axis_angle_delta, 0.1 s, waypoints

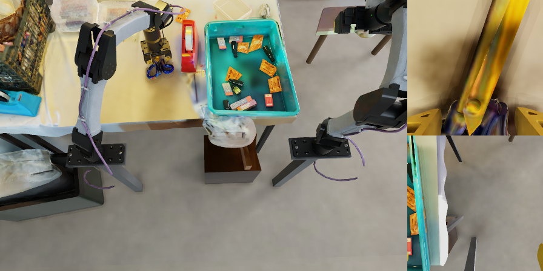R 277 -447 292, 44 2 -90, -2 -100 -3, 93. L 380 182 23, -2 0 -100, 20 -98 0, 49. Camera -301 16 979, 35 0 -94, -3 -100 -1

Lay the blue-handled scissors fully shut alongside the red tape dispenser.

right position: 0.0 0.0 0.0
left position: 0.3 0.4 1.6; rotation: 0.35 -0.23 -0.91 0.7; gripper: 0.8
